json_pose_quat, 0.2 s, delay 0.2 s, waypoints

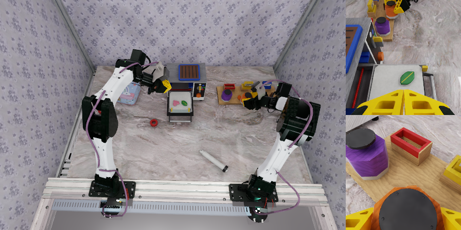R 473 -347 56, 61 61 -51, 69 -72 -3, 52. L 411 66 212, 1 -87 -50, -100 -1 -1, 0. Camera -167 13 906, 53 4 -85, 3 -100 -2
{"right": {"position": [0.473, -0.347, 0.056], "rotation": [0.196, -0.807, -0.320, -0.456], "gripper": 0.052}, "left": {"position": [0.411, 0.066, 0.212], "rotation": [0.350, 0.615, -0.610, 0.358], "gripper": 0.000}}

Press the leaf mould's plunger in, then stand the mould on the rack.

{"right": {"position": [0.503, -0.330, 0.068], "rotation": [0.181, -0.801, -0.324, -0.470], "gripper": 0.040}, "left": {"position": [0.410, 0.066, 0.213], "rotation": [0.348, 0.613, -0.612, 0.359]}}
